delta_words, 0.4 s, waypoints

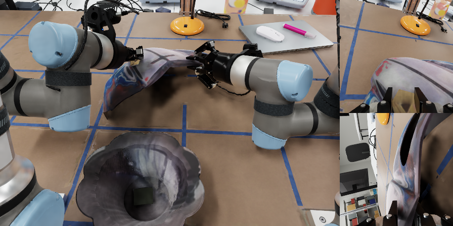R 60 394 571, -62 34 71, 13 93 -34, 22. L -107 382 582, 31 57 76, 95 -27 -18, 30. Camera 481, -1 73 68, 100 1 0

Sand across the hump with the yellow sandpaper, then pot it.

R close 21 L left 5 down 4 near 4 tipnear 1 close 30
